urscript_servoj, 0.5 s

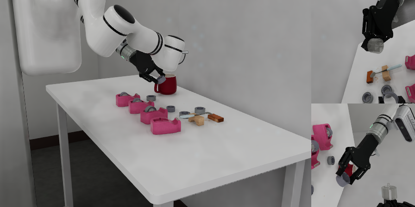R joints 18 89 59 74 -30 42 -199, 410 -51 244, 45 87 -18, 9 15 98, 3. L joints -41 -78 -20 -86 121 8 31, 403 22 143, 45 -73 -51, -86 -19 -48, 34. Camera -184 -1149 440, 42 86 -29, 90 -44 0
servoj([0.3127, 1.5589, 1.0366, 1.2974, -0.5264, 0.7277, -3.4767]) # right
rq_move(242) # right
servoj([-0.7127, -1.3633, -0.3481, -1.5016, 2.1049, 0.1373, 0.5343]) # left
rq_move(115) # left

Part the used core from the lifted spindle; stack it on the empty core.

rq_move(255) # right
servoj([-0.5745, -1.6426, -0.8071, -1.5081, 2.3675, -0.6209, -0.0190]) # left
rq_move(255) # left
